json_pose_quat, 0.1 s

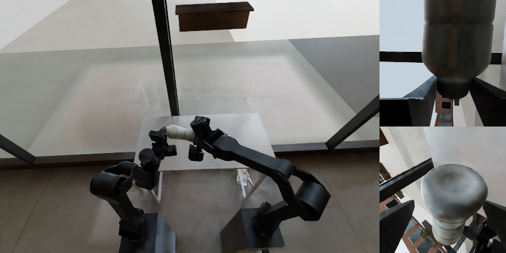R 346 11 231, 70 33 -63, -71 21 -67, 86. L 387 144 223, 96 -26 9, 9 -2 -100, 34. Camera -95 23 845, 63 0 -78, -4 -100 -3
{"right": {"position": [0.346, 0.011, 0.231], "rotation": [0.409, -0.613, 0.663, -0.130], "gripper": 0.086}, "left": {"position": [0.387, 0.144, 0.223], "rotation": [0.452, -0.409, 0.536, -0.584], "gripper": 0.034}}

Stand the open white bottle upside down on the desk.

{"right": {"position": [0.350, 0.013, 0.228], "rotation": [0.410, -0.613, 0.662, -0.131]}, "left": {"gripper": 0.024}}
